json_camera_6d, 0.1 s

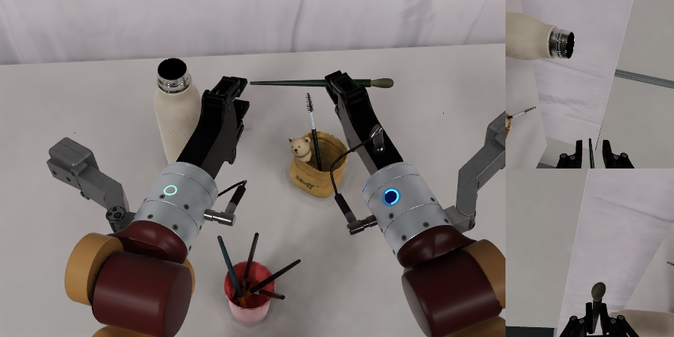R 89 -93 636, -32 -74 59, 20 56 81, 8. L -16 -81 643, 32 -68 66, -6 -71 -70, 24. Camera 782, 0 -53 -85
{"right": {"position": [0.089, -0.093, 0.636], "rotation": [0.926, -0.376, 0.024, 0.205, 0.556, 0.806], "gripper": 0.008}, "left": {"position": [-0.016, -0.081, 0.643], "rotation": [-0.946, -0.181, 0.269, -0.061, -0.715, -0.697], "gripper": 0.024}}

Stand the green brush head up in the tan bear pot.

{"right": {"position": [0.100, -0.092, 0.635], "rotation": [0.911, -0.413, -0.015, 0.265, 0.556, 0.788], "gripper": 0.000}, "left": {"position": [-0.023, -0.067, 0.641], "rotation": [-0.942, -0.299, 0.152, 0.083, -0.647, -0.758], "gripper": 0.025}}
